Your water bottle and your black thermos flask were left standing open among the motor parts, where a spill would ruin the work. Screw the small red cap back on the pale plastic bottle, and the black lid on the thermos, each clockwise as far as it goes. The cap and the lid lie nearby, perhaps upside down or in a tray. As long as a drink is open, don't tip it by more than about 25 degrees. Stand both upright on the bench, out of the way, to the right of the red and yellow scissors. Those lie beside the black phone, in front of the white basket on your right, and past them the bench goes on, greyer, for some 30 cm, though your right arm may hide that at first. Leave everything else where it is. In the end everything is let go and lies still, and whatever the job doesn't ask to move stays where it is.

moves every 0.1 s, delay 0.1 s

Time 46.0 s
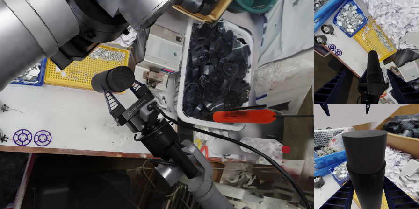C565 R542659272437510577577500564055e627631167 L518630283501600501568499573090e474562236

R548492457501505501490 Le500491499
R549493457501506500490 L498500502
R551495458501507500490
R553498460501509500490
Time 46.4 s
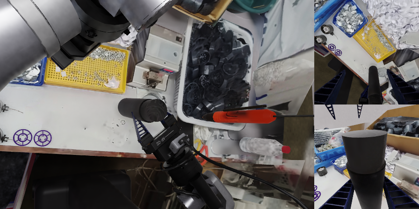C565 R564658254443510582582500557055e636620145 L518629283501600501568499573090e474560236

R554499463501510500490
R555500464500511500490
R557501464500512500490
R557502464500512500490 Le500493499
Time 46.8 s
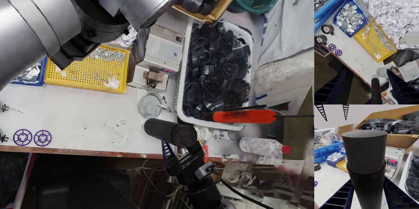C565 R587658239456509589590500544055e637607127 L518630283500600501568499573090e474560236

R557503465500512500490 Le500492499
R559502472500512500490 L497499501
R562503477500513500490
R565501485501513499490
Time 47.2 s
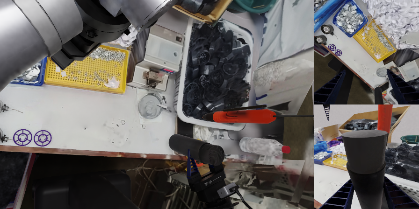C565 R615660225475509596597500525055e634596118 L518630283501600501568499573090e474558236

R566502490500514499490
R567500493500514499490
R567500493501513500490
R565501495501513500490
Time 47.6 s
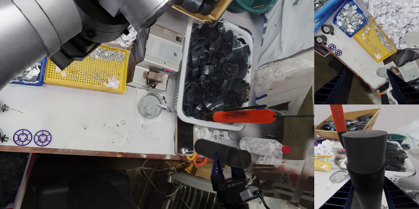C565 R643661222495510599600500505055e634595118 L518630283500600501568499573090e474558236

R563503499501513499490
R557507504501513499490
R553510507501513499490
R543512508501511500490
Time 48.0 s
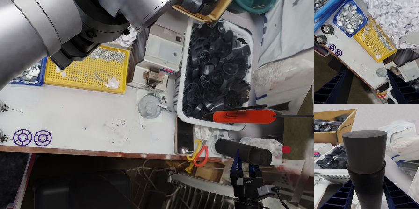C565 R664664223512510599599500488055e635599120 L518630283501600501568499573090e474558236

R535512509501509500490
R521512507501505500490 Le500494499
R512510504 Le501494499
R505506502
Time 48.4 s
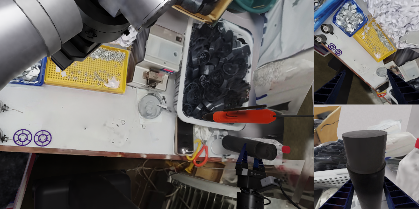C565 R677670225522509597597500477055e636605125 L518630283501600500568499573090e474557236

R500503502
R499500502
hold
hold
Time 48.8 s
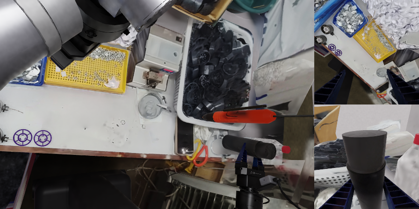C565 R678671226523509597597500477055e636607127 L518630283500600501568499573090e474557235

hold
hold
hold
R499499500500500500526
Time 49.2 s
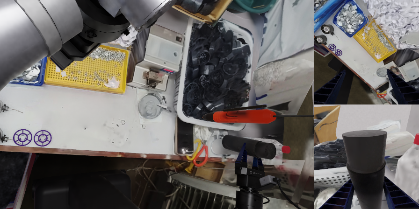C565 R677671226523509597597500477055e636607127 L518630283500600501568499573090e474556235

R499499500500501500526
R500500500499501500520
R502501498
hold
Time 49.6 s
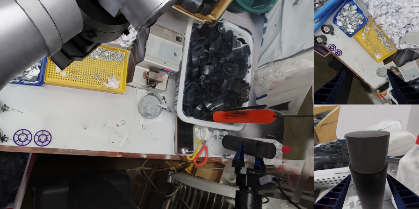C565 R677671226523509597597500477079e636607127 L518630283501600501568499573090e474556235

hold
hold
R499500494
R497499488
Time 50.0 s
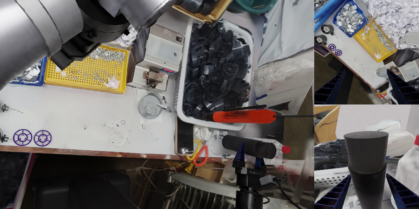C565 R677671225523509597597500477079e636606126 L518630283501600501568499573090e474556235

R493496477
R490494468
R489495464
R489495465
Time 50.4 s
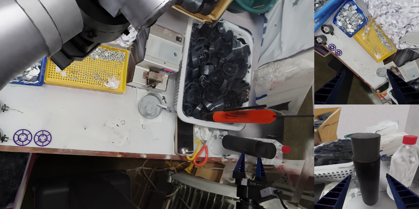C565 R675669215524509597597499476079e633602122 L518630283501600501568499573090e474556235

R491497474
R494500482
R497500492
R498501497
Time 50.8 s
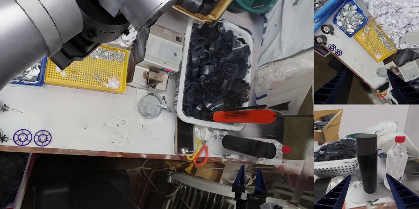C565 R673667206524509597597500476079e631598118 L518630283501600501568499573090e474556235

R498501499
R498501500
hold
R498501500
